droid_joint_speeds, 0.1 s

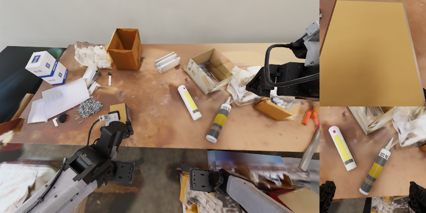R joints -14 77 98 -85 -6 -11, 273 -277 307, 45 1 -90, -2 -100 -2, 94. L joints -26 37 9 -24 -31 -33, 208 222 50, 71 22 -67, 29 -96 0, 83. Camera 82 0 551, 42 6 -90, 8 -100 -3

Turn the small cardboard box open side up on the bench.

[0.00, 0.00, 0.00, 0.00, 0.00, 0.00, 0.00, 0.01, 0.45, 0.70, -0.67, 0.13, -0.30, 0.14]
